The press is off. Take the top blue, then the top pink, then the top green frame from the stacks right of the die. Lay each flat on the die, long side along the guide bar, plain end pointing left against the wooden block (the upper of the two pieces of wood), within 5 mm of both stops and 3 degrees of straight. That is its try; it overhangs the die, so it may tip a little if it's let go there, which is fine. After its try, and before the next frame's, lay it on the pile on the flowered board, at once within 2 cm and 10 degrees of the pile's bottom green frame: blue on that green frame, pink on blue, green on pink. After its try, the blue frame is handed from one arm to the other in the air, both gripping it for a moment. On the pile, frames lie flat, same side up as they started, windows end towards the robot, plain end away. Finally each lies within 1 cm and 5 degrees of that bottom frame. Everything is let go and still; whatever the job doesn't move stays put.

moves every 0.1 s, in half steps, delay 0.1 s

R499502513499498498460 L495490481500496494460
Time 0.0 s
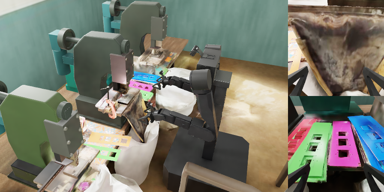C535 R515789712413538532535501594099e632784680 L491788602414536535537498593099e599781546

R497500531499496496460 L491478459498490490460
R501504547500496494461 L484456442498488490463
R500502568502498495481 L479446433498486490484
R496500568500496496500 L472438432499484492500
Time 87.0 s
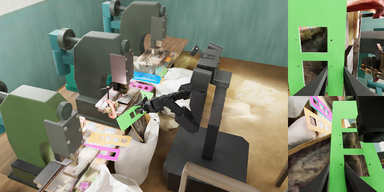C535 R498780606410526464464411527027e588779684 L480765598416543533464410525027e577786570

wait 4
R500500500500500500520
R500500500500500500520
R500500500500500500518
hold
hold
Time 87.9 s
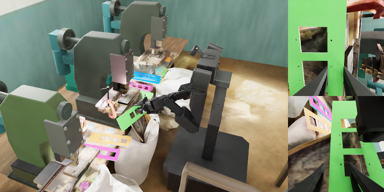C535 R498780606410526464464411527045e588779684 L480765598416543532464410525027e577786570

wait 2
R512498508
R524494517
R537492535496504500500
R545486549489508500500
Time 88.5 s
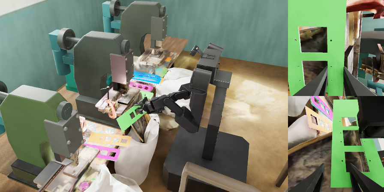C535 R500781608410526464463411526045e591780686 L480766598416543533464410525027e577786570

R539484558484512498500 L498506488495506498490e488498457
R527482560480514497500 L495512476490510495490e480494431
R517478560478516500500 L487522445474516495490
R518484559480516497500 L487532443471524492490
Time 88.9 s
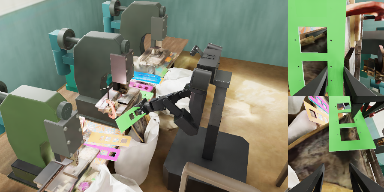C535 R507781618408526469464415537045e601781691 L479766594418546534464412531027e573785561

R518488559480514497500 L484538436468526489490
R517484562480516499500 L489546433469524486490
R517484562480516499500 L485548437469524486490
R518484559480516497500 L483550440471524485490
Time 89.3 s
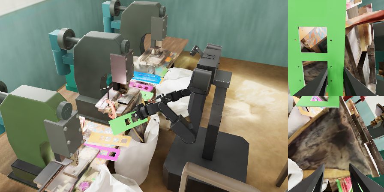C535 R511781629406525476466421552045e611781694 L475771583428557538467423554027e566778538

R517486560480516499500 L470552443469524486490
R517484560480516499500 L464556445469524486490
R511488539489510500500 L476544466480514488490
R511484539489510500500 L470536467483510489490
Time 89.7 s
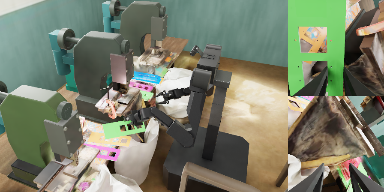C535 R514781639405525482470429564045e620781696 L469780572439570537473438574027e560768522

R512484549483512500500 L461536470479520489490
R512486543487510501500 L467528465482514492490
R512490543489510500500 L466532455479512491490
R512484547483512500500 L464542462477520490490
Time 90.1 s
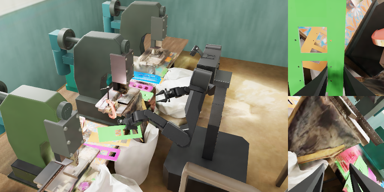C535 R516781647404525487473435571045e625780698 L463785567447578535480449584027e553761516

R511486541489510500500 L467532463482512492490e465472488
R513488540489510500500 L466530455481510490490
R512482543483512500500 L461538459477518490490
R510484537489510500500 L465528460480510493490
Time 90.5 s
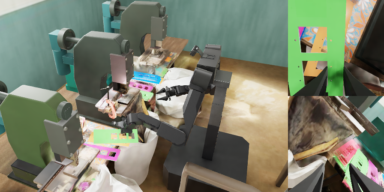C535 R519781654404526491477442579045e630779699 L457792563457584532490461591027e546755514

R508486533492508501500 L464530452478508493490
R509484535487508501500 L461540455475520490490
R510488531492508501500 L468530461481512490490
R506486528494506502500 L464528452480508493490
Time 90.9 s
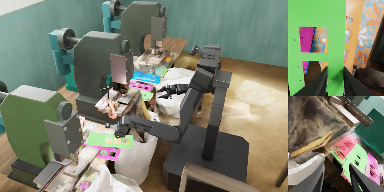C535 R521781660404528495481448583045e634778700 L450797557464590525501474597027e538749514

R507486523490506502500 L462536457476516492490
R505484524493506503500 L464530462480508493490
R506486521494506502500 L468524467485506493490
R505486519494504502500 L475528473484510491490
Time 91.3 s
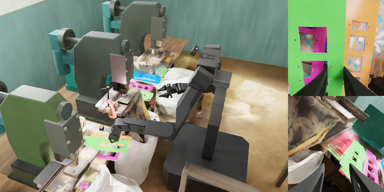C535 R522781663404528497483451585045e636777700 L443801552469594517508485599027e530745516

R505486519494504502500 L474526476486508492490
R503486514 L483518489494504496490
R502486512494502502500 L490520497494502496490
R502486512494504502500 L491520499493506494490
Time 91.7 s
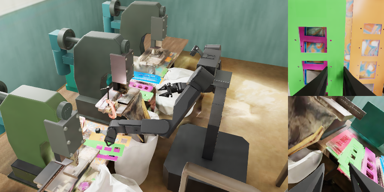C535 R523781666404528499485453587045e638777701 L438805546473596510514494599027e524741519

R504486516 L487516501494506496490
R502486512496502501500 L486512497495502498490
R502486510 L495512498
R501486513 L496514500497502497490
